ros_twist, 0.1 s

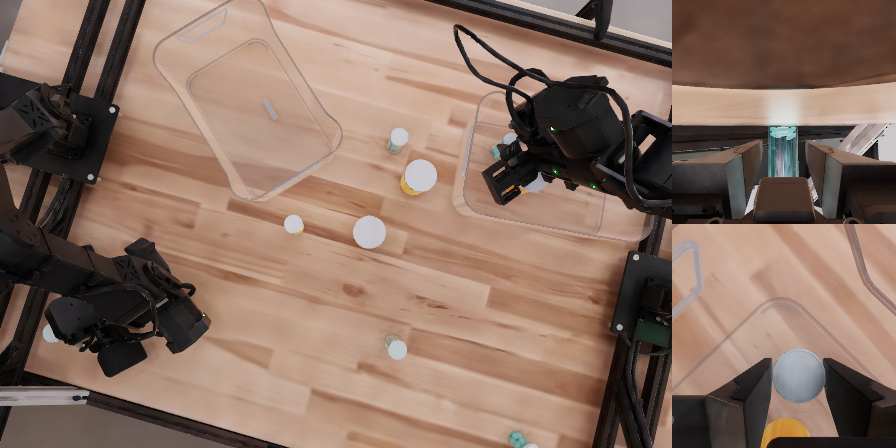R 157 -177 63, 29 35 -89, 77 -64 0, 27. L -272 365 20, -64 64 -42, -71 -70 1, 35. Camera -69 23 726, 7 2 -100, 27 -96 1

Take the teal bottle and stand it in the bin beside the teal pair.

right_twist: {linear: {x: 0.001, y: 0.001, z: 0.062}, angular: {x: 0.00, y: -0.06, z: -0.01}}
right_gripper: {position: 0.048}
left_twist: {linear: {x: -0.001, y: -0.004, z: -0.001}, angular: {x: 0.00, y: 0.00, z: 0.00}}
left_gripper: {position: 0.000}
